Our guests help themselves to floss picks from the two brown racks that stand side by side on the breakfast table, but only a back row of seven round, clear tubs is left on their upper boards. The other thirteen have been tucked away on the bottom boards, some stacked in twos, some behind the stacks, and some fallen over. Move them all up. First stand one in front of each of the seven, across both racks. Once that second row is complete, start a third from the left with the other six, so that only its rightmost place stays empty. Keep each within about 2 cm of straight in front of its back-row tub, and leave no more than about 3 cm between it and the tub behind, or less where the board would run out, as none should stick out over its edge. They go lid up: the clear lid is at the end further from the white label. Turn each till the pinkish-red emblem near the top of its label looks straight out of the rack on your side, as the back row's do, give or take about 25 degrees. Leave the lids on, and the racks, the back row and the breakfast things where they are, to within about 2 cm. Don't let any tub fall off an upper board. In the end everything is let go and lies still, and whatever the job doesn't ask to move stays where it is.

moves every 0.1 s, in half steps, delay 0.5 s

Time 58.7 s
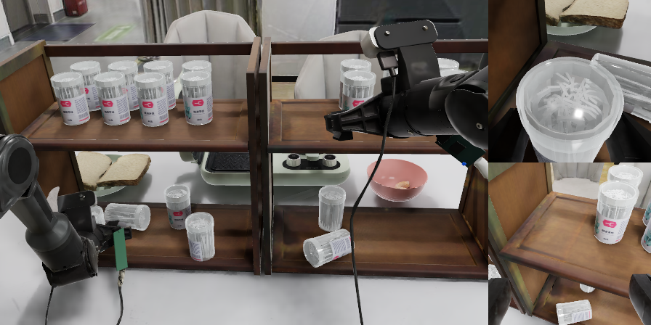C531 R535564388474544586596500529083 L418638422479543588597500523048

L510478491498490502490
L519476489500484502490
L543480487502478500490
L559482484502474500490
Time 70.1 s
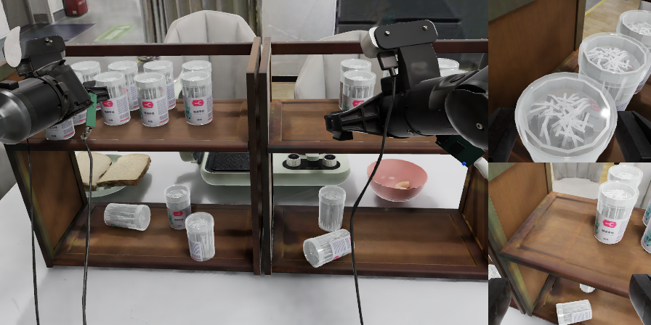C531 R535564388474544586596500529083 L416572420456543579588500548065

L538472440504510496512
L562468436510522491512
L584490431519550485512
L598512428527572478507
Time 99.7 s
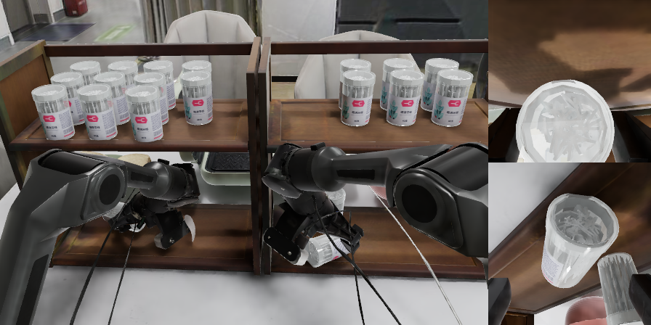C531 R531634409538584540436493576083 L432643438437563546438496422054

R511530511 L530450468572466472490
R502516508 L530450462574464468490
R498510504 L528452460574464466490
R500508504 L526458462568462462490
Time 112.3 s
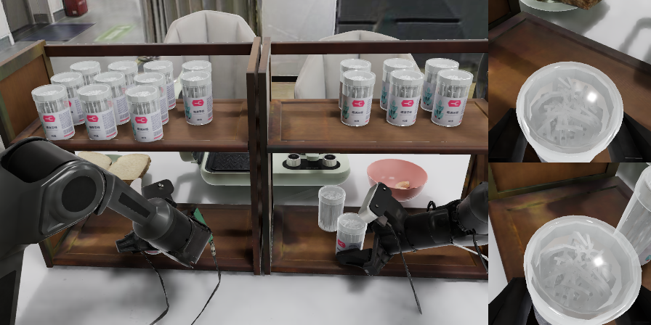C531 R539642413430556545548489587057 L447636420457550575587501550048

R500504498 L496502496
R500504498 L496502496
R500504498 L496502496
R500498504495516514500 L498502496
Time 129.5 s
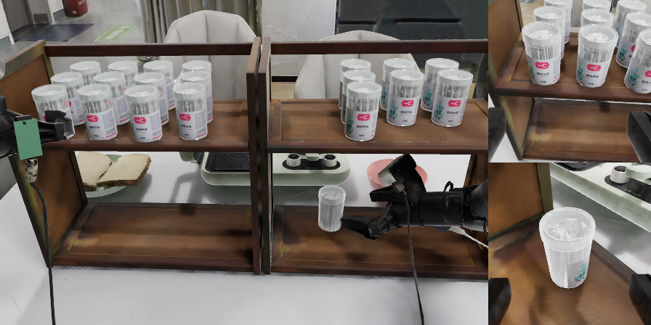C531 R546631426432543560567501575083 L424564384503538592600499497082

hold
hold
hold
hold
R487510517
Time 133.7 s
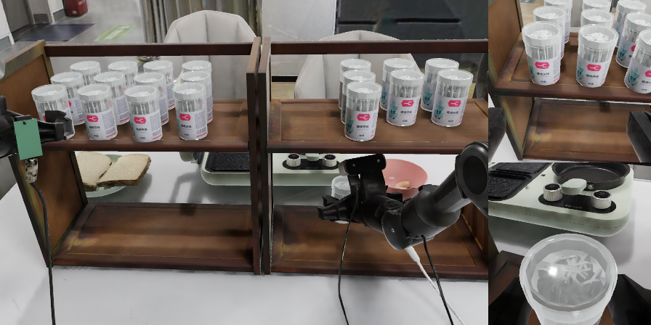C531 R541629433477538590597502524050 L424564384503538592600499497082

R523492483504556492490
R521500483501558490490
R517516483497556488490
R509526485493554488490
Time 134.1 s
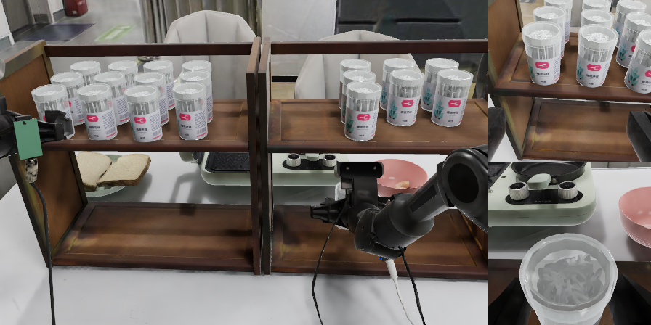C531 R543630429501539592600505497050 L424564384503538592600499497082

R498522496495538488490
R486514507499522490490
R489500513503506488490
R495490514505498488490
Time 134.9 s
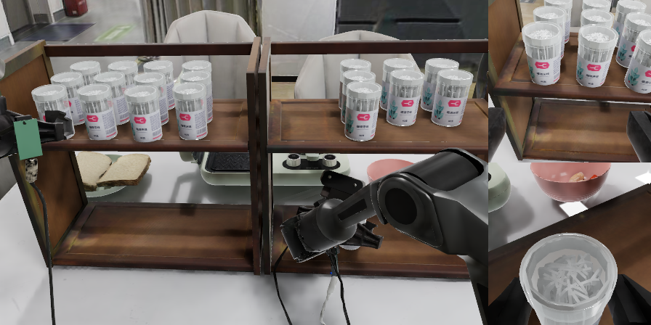C531 R545637422550547573581504442050 L424564384503538592600499497082

R497484514505490488490
R497488512503492490490
R498492508504494494490
R500494504
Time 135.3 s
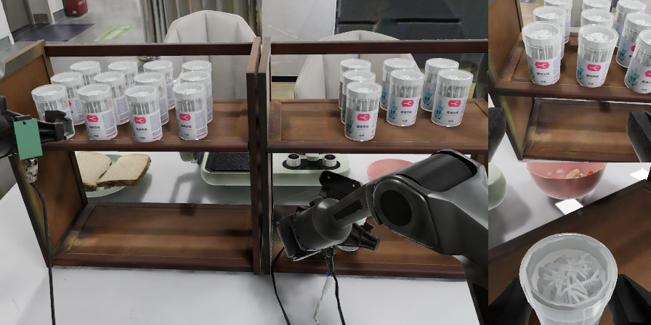C531 R545637422551547572580504440050 L424564384503538592600499497082

hold
hold
R502502496
R502502496
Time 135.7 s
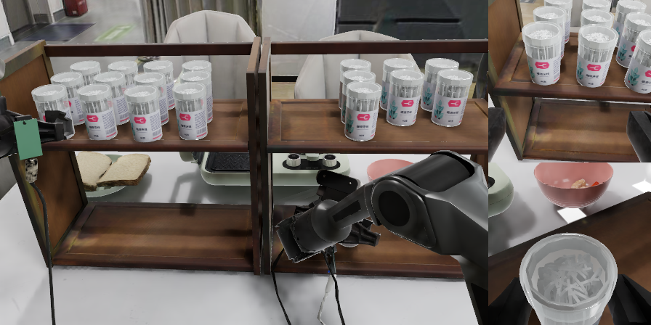C531 R545635424551543574582501443050 L424564384503538592600499497082

hold
hold
hold
hold
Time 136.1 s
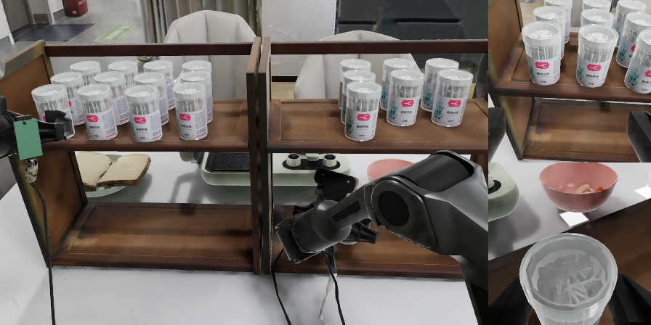C531 R544635424550542576583500445050 L424564384503538592600499497082

R502506504
R504512506
R502514506
R500516504
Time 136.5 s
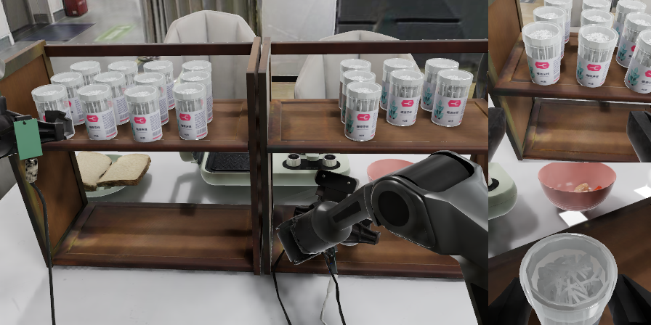C531 R545635424550542575583500444050 L424564384503538592600499497082

R502512504498500500535
R502508504498502500535
R502506502498500500523
R502506502498500500505
R502506504
R502504504
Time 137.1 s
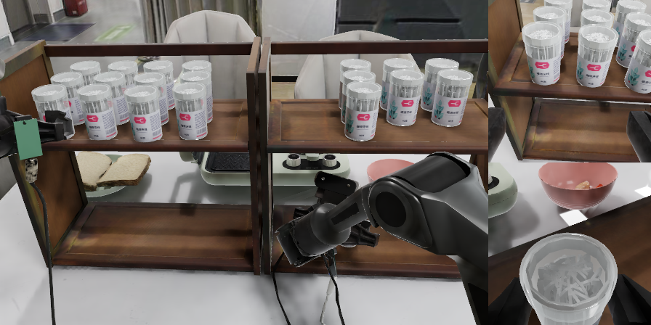C531 R544636424550542576583501444055 L424564384503538592600499497082

R500504502
R489492511514486499500
R479482517528472496500
R473486514534452494500
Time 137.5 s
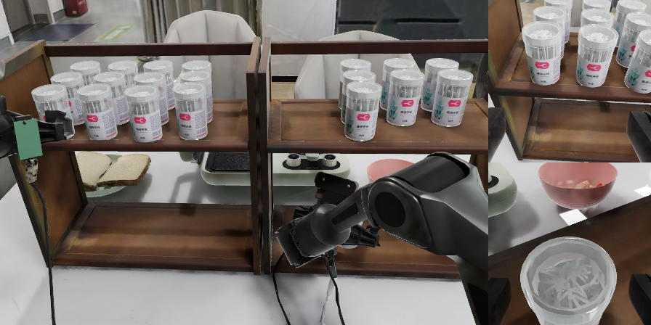C531 R545637424550542576583500444083 L424564384503538592600499497082

R472490506532440492500
R476494499524434493500
R480490495520434495500
R486486493514436497500
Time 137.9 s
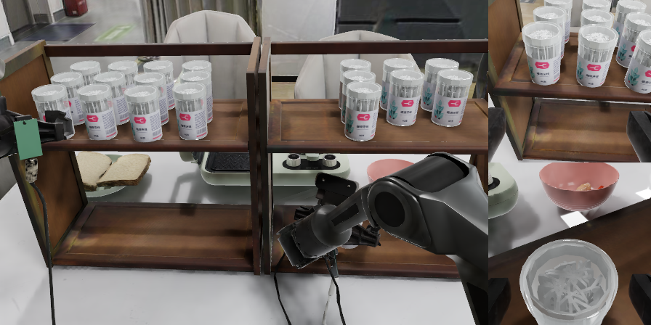C531 R545637425550541577584500445083 L424564384503538592600499497082

R489484491512438499500
R493480490510440501500
R495480490510442501500
R497480490508444504500
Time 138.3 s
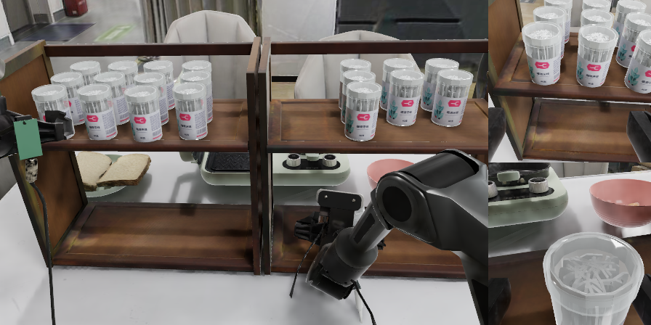C531 R540638427519526594598502479083 L424564384503538592600499497082

R500480492506444506500
R502482492502444506500
R504480494502444506500
R504484498498444506500
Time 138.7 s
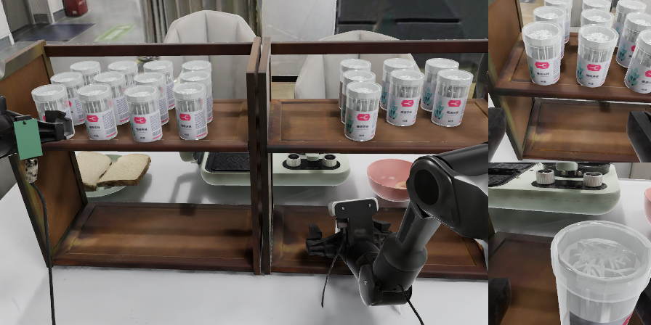C531 R538640425483526595598500518083 L424564384503538592600499497082

R506490498492444504500
R510492503488446499500
R514492507484450493500
R513482519489464491500
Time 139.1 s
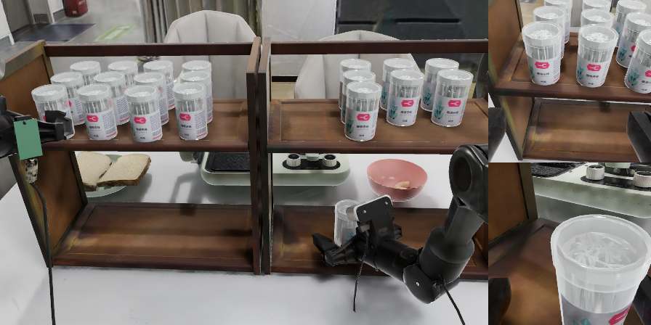C531 R537640422451527583586501551083 L424564384503538592600499497082

R512472527496476492500
R506472526498486496486
R501476522496494500486
R497478518496502506493
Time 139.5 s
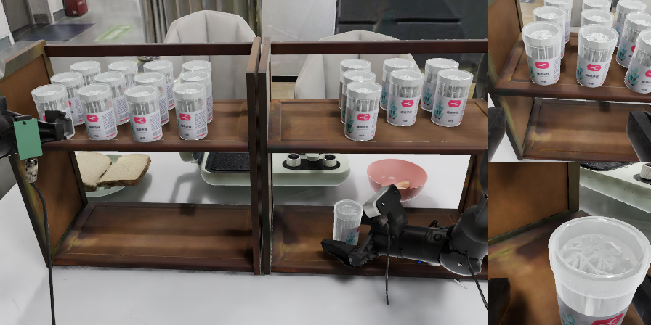C531 R537640421425533558561501579083 L424564384503538592600499497082

R497480518499508512500
R495478520499512514500
R495476522501514516500
R495476524501514516500
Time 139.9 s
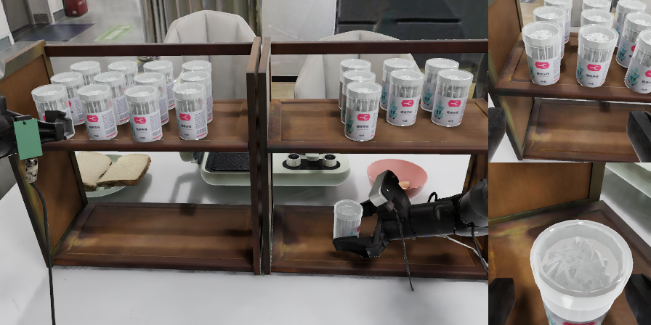C531 R539639422420544540543498590074 L424564384503538592600499497082

R497476522501512514500
R497480518501510512471
R497486514500508508471
R499490510502506506485
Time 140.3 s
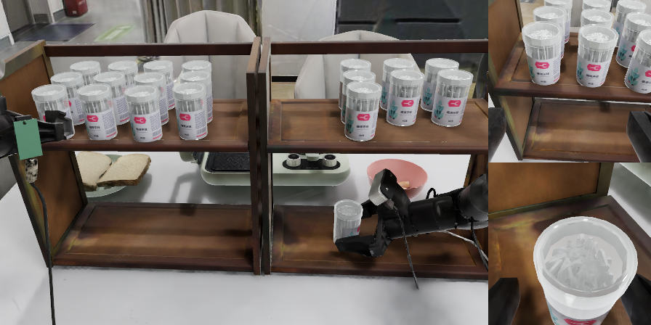C531 R539640421419547536540498592070 L424564384503538592600499497082

R498494506502502502492
R498498502500500500492
R498500498500500500492
hold
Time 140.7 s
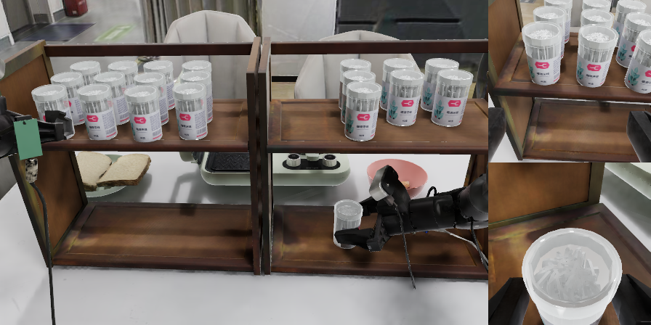C531 R539638423419543539544500590053 L424564384503538592600499497082

hold
R502488500502504500490
R504476500506508498490
R509466483512520499490
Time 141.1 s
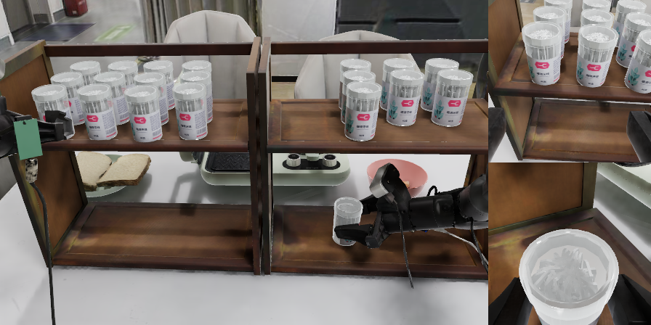C531 R539637424419542541546501589050 L424564384503538592600499497082

R514462467518530499490
R522462437518546499490
R529464416516558499490
R536458396508566494490
R539454385501570486490
R536442392495562480490
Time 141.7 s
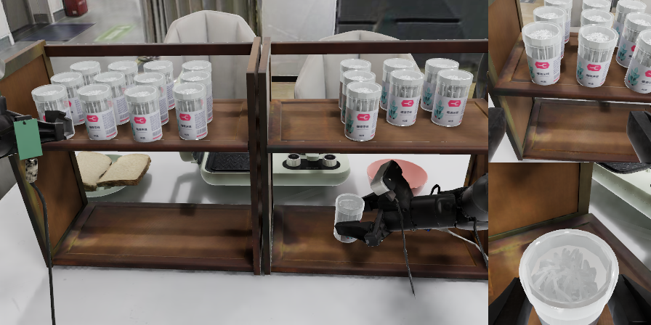C531 R539633423422540547551499586049 L424564384503538592600499497082

R532436400491554479490
R527430418489544483490
R522430429487536485490
R521422443483532491490
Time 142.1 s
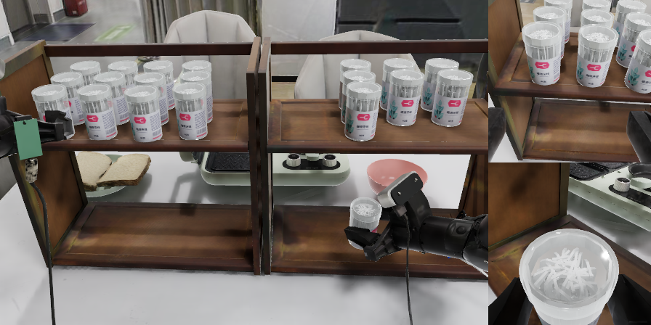C531 R544625408444538574577492563049 L424564384503538592600499497082

R521408457484530493490
R520384473484528501490
R521368485484524505490
R521352513492522508490
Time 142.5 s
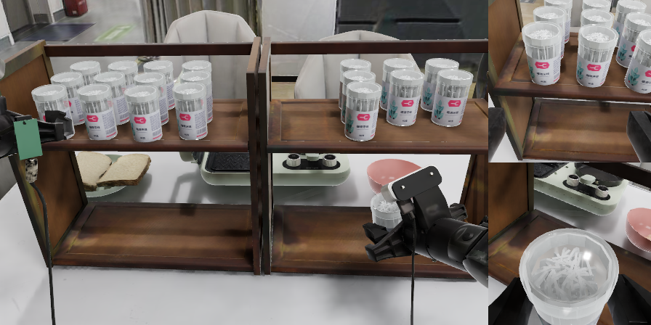C531 R550611392473543586592483536049 L424564384503538592600499497082

R522342537499520510490
R527370583510518505490
R535406618518518501490
R532470640516514493490
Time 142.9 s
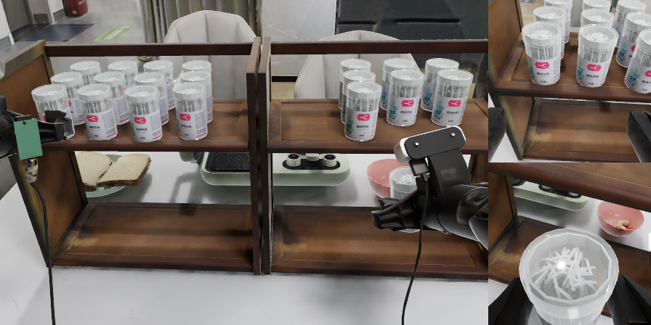C531 R552592383488549586598490519049 L424564384503538592600499497082

R529508647513508491490
R521530623507504488490
R518536595503502486490
R514520559503500486490
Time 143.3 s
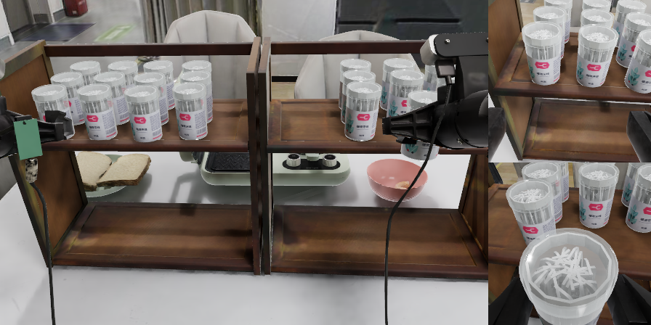C531 R554568386490546588599504510049 L424564384503538592600499497082

R512502537505500486490
R510490525507500486490
R509486523509500485490
R509488521507500486490
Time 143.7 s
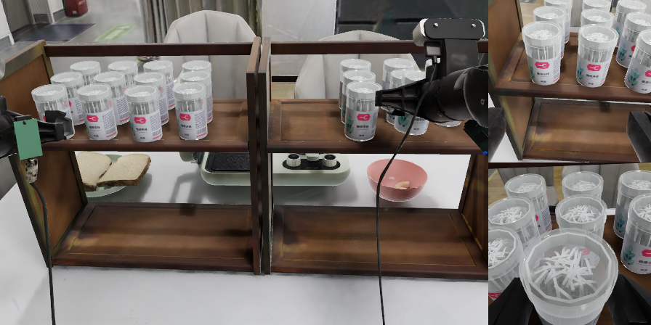C531 R557569406494544590600507503049 L424564384503538592600499497082

R509490521507498486490
R507492518505498490490
R505494512504498492490
R504496506504500494490
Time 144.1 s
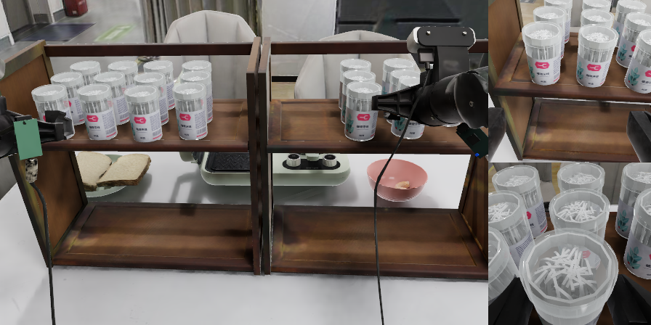C531 R558572409495545589600507502049 L424564384503538592600499497082

R504498502
hold
hold
R500504498
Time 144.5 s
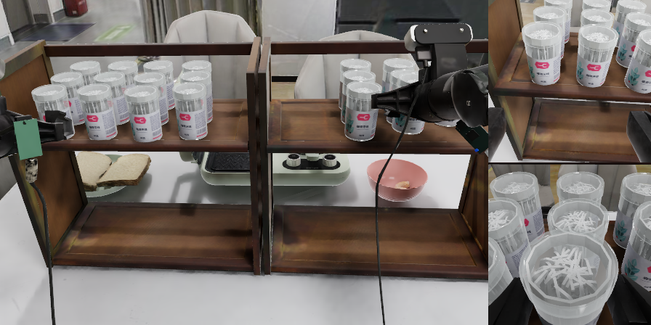C531 R558571412496543590600503503049 L424564384503538592600499497082

R500504498
hold
hold
hold
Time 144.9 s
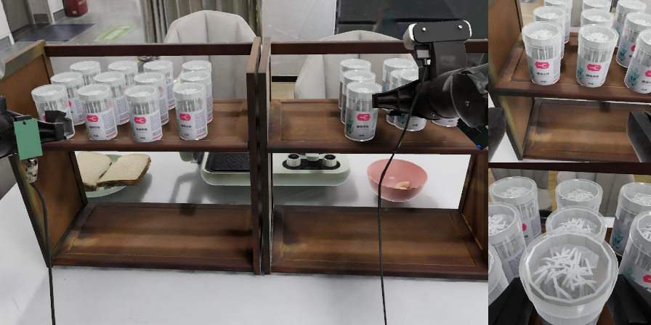C531 R559570413497541591600499504049 L424564384503538592600499497082

hold
hold
hold
hold
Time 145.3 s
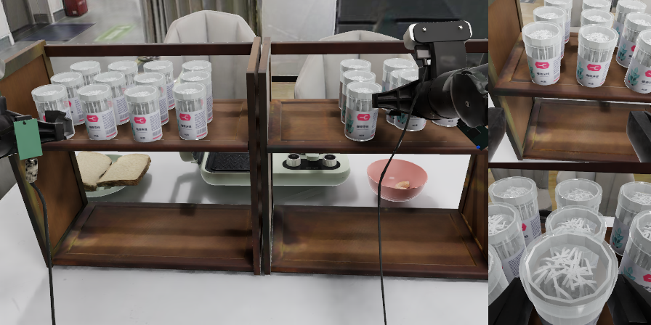C531 R559570413497541591600500503049 L424564384503538592600499497082

R500510498
R500522498
R500522498
R500514500
R500502500502500500514
R500498500502500500513
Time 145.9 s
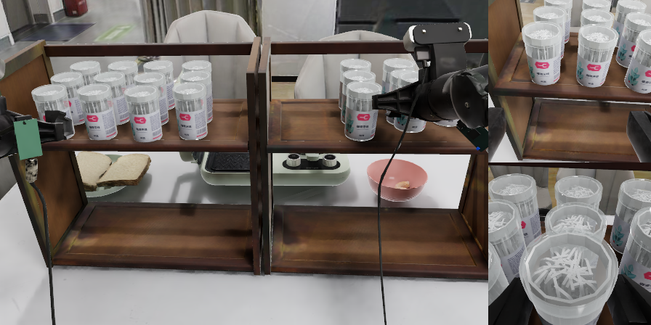C531 R559571412497542591600500503049 L424564384503538592600499497082

R500498498500500500508
hold
hold
hold
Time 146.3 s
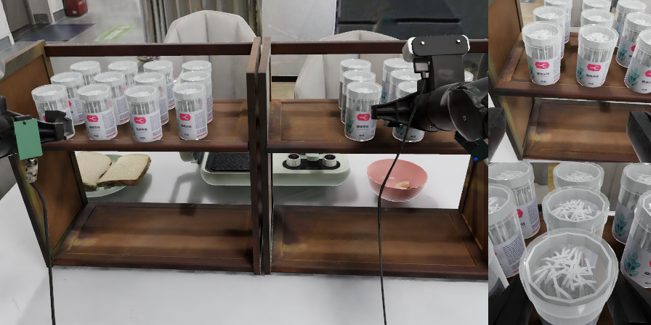C531 R559574412497542591600501503051 L424564384503538592600499497082

R503498476496500498500
R505494454494500498500
R504488432494498496500
R503484420494496496500
R514484403496496498513
R525486388498496498513
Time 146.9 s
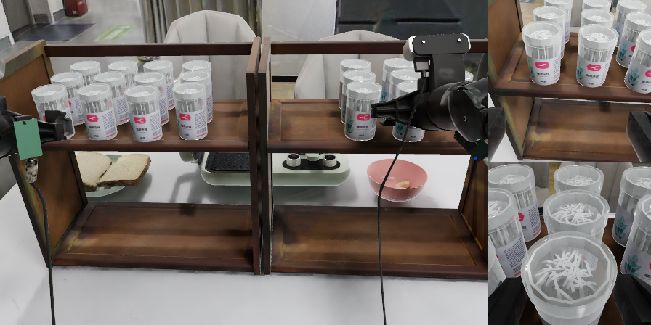C531 R559573412497541591600501503061 L424564384503538592600499497082

R538494392500500498516
R542498401502504500511
R540504429502510502505
R533506452500512502500
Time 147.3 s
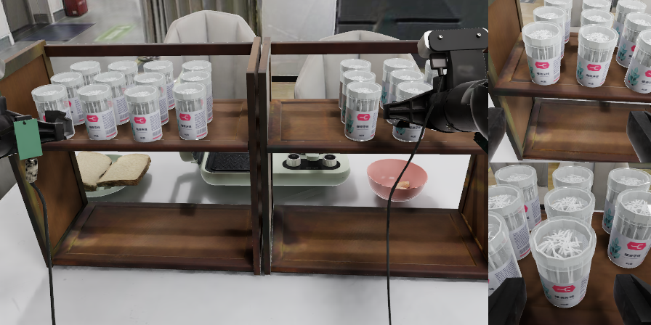C531 R560569400497541591600500503064 L424564384503538592600499497082

R519512481496508504500
R508518500494502504500
R501522510492498502500
R497522514492498502500
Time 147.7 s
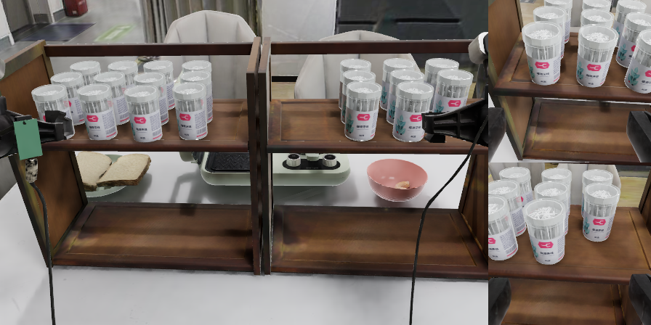C531 R567564381499537593600500501083 L424564384503538592600499497082

R497520514492498504500
R499520514492498504500
R499518514492498502500
R499514510494498502500
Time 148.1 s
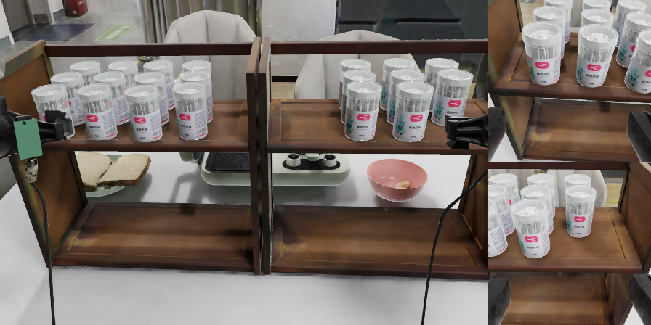C531 R571562375504534594600500496083 L424564384503538592600499497082

R500510508
R500504504
hold
hold
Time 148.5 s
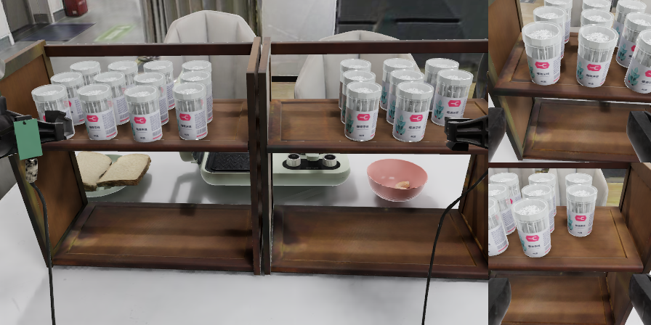C531 R571562375503534594600500497083 L424564384503538592600499497082

hold
hold
hold
hold
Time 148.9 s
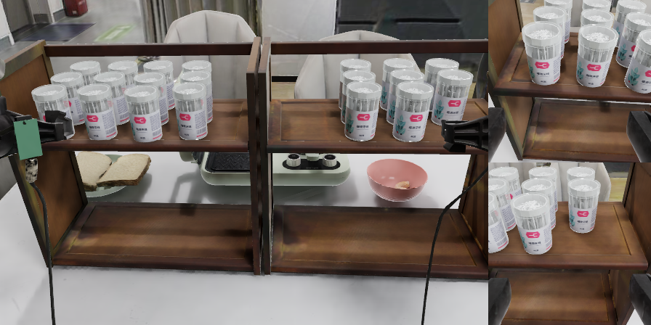C531 R571564377502536593600501498083 L424564384503538592600499497082

hold
hold
hold
hold
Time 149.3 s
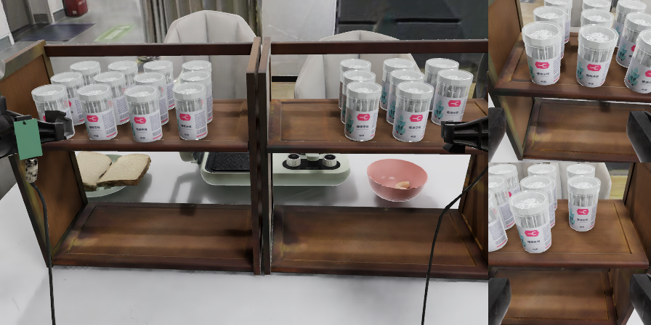C531 R571565377502537593600501497083 L424564384503538592600499497082

hold
hold
hold
hold
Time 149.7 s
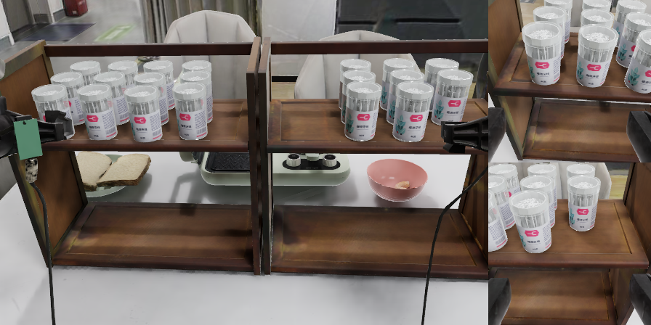C531 R571565377502537593600501497083 L424564384503538592600499497082

hold
hold
hold
hold
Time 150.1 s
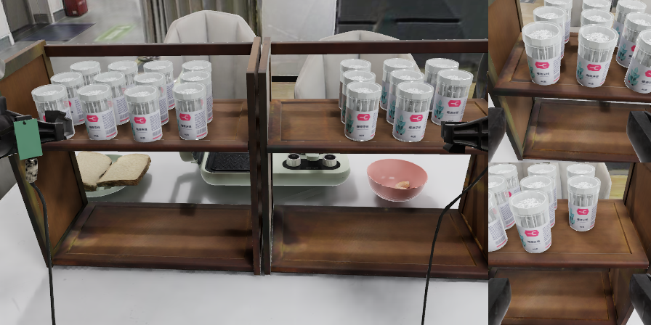C531 R571565377502537593600501497083 L424564384503538592600499497082

done
